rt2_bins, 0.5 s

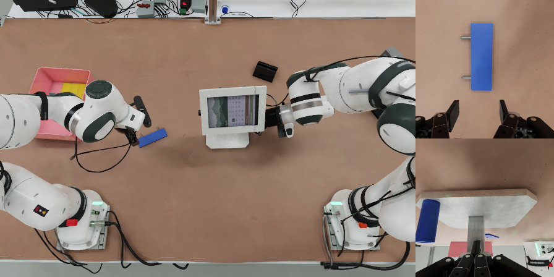R 335 -109 72, 0 86 -50, -100 -1 -2, 1. L 274 335 91, -1 0 -100, -90 -44 1, 58. Camera -96 30 1036, 36 0 -93, 0 -100 0

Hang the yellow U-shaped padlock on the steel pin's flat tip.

0 128 136 128 128 128 128 254 129 126 89 128 126 126 89
